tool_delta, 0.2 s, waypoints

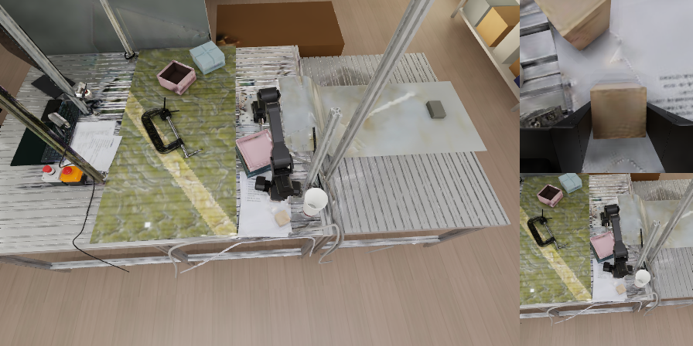R 73 1045 426, -3 99 -17, -99 0 14, 45. Camera 1084, 0 89 45, 100 0 0

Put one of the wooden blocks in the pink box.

R500500500500500500455
